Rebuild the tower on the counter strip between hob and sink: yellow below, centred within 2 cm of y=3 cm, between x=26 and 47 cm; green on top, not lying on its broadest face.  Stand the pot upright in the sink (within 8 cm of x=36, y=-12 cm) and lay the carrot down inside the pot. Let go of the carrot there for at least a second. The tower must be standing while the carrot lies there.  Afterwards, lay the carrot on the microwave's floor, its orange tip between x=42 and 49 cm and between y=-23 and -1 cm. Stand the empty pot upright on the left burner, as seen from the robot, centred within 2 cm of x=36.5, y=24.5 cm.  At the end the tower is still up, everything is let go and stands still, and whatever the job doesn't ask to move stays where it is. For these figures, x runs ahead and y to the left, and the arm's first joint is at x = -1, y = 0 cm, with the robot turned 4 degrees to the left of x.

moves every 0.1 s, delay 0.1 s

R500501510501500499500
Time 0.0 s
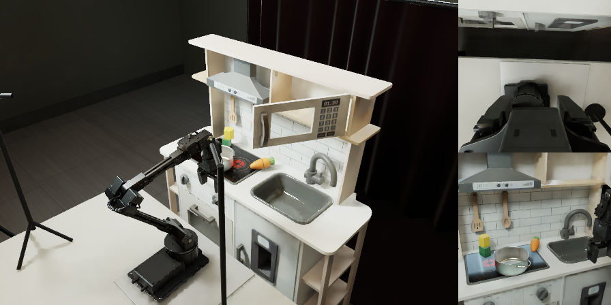C532 R487673480504600502426501567051

R500502520502499498500
R501502531502497498500
R501503537501497498500
R501503537501497499500
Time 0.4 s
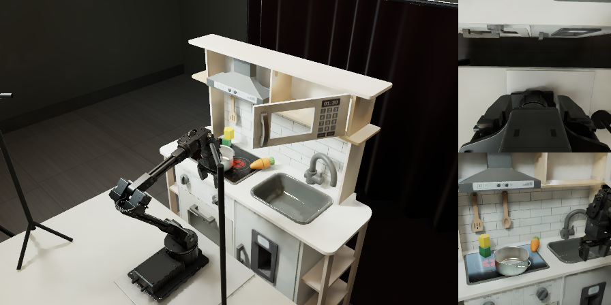C532 R487673489506600507427500569051

R499504537501497499500
R500503539501498498500
R500504541500497498500
R500503525499497499500
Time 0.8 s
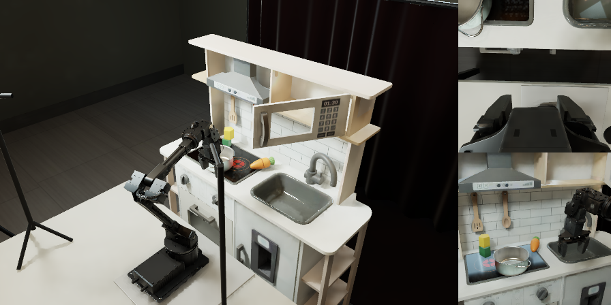C532 R487674502507599510427498568051

R500504525500498499500
R501503533501499498500
R501504540501498497500
R500504525
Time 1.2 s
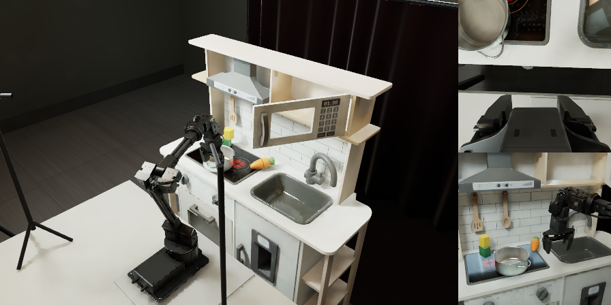C532 R487674513508599512426498568051

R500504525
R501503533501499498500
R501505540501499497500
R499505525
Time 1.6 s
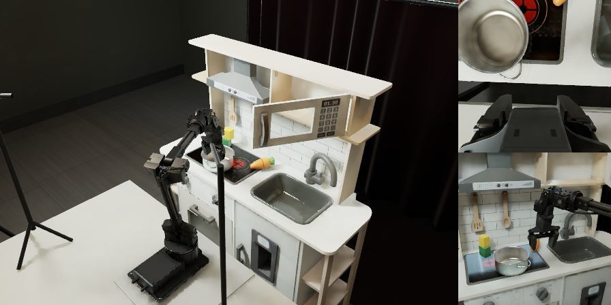C532 R488674524510598514426498567051

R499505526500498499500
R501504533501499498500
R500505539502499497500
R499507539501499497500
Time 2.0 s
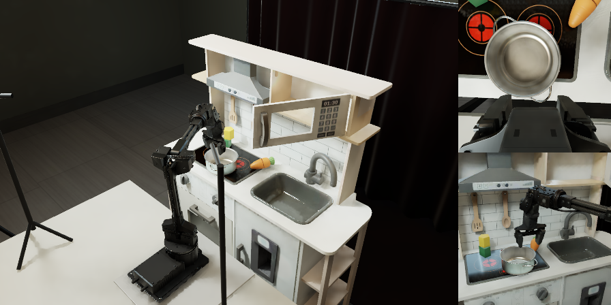C532 R488675537512598517426498567051

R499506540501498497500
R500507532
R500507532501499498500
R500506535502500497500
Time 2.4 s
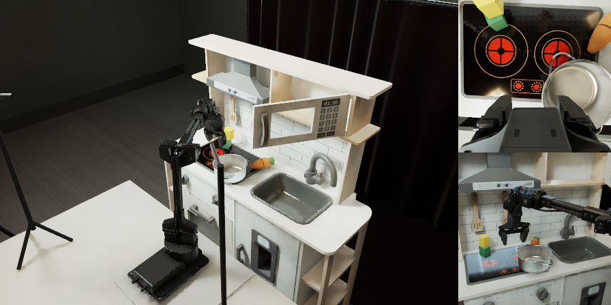C532 R488676549514597519425498566051

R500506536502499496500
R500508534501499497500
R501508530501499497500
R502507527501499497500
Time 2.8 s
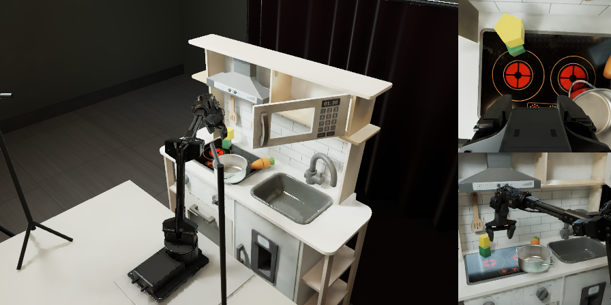C532 R490676563518595525425497566051

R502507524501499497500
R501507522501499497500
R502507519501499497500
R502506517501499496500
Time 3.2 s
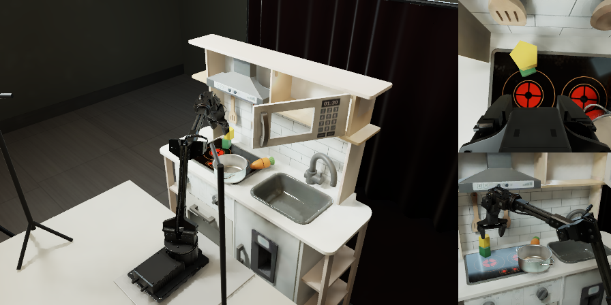C532 R491676572521593530425496566051

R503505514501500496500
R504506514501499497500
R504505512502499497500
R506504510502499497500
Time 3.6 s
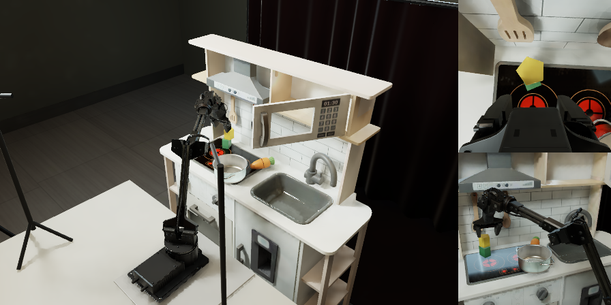C532 R493677576524592532425497566051

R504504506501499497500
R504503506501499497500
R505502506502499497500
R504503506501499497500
